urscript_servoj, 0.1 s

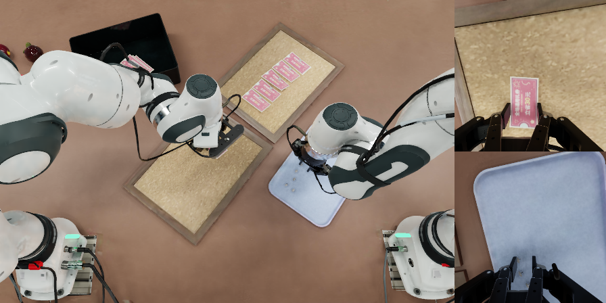R joints 38 9 12 -159 -11 168 108, 226 -220 26, 0 0 -100, -73 -69 0, 29. L joints -56 27 0 -127 1 155 80, 310 78 16, 0 -1 -100, -69 72 0, 47. Camera -91 12 1038, 34 1 -94, 0 -100 -1
servoj([0.6627, 0.1604, 0.2138, -2.7679, -0.1892, 2.9401, 1.8838]) # right
rq_move(172) # right
servoj([-0.9770, 0.4779, 0.0065, -2.2211, 0.0190, 2.7057, 1.3914]) # left
rq_move(120) # left

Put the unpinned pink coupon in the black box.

rq_move(173) # right
servoj([-0.9848, 0.4779, 0.0116, -2.2272, 0.0251, 2.7039, 1.3811]) # left
rq_move(235) # left
